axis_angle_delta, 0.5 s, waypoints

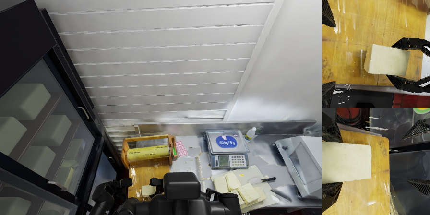R 221 183 80, -5 65 -75, 100 7 0, 64. L 210 311 112, 11 -44 -89, -97 -23 -1, 95. Camera -115 61 1396, 68 2 -73, 0 -100 -2

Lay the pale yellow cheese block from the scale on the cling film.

right position: 0.0 0.0 -0.8; rotation: 0.73 0.68 0.09 0.3; gripper: 4.9
left position: 0.0 0.0 0.0
